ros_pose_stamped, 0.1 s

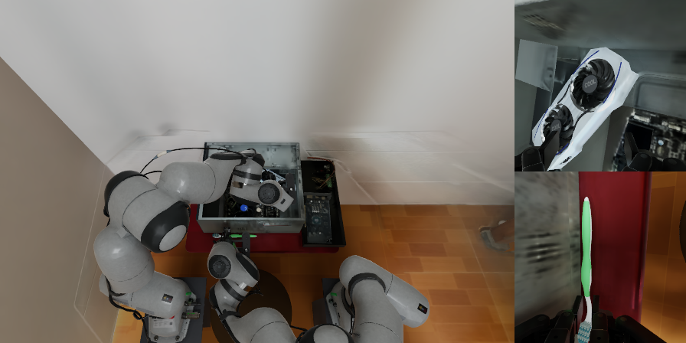R 225 138 42, 47 2 -88, -88 1 -47, 15. L 429 -51 99, 45 -9 -89, -89 -12 -44, 73. Camera -89 17 1222, 48 0 -88, 0 -100 0
right_pose: {position: {x: 0.2249, y: 0.1384, z: 0.0416}, orientation: {x: -0.685, y: 0.688, z: -0.162, w: 0.180}}
right_gripper: {position: 0.0149}
left_pose: {position: {x: 0.4290, y: -0.0509, z: 0.0994}, orientation: {x: -0.720, y: 0.652, z: -0.204, w: 0.119}}
left_gripper: {position: 0.0734}

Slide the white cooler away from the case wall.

right_pose: {position: {x: 0.2303, y: 0.1420, z: 0.0348}, orientation: {x: -0.686, y: 0.684, z: -0.178, w: 0.175}}
right_gripper: {position: 0.0151}
left_pose: {position: {x: 0.4354, y: -0.0545, z: 0.1129}, orientation: {x: -0.799, y: 0.529, z: -0.270, w: 0.095}}
left_gripper: {position: 0.0741}
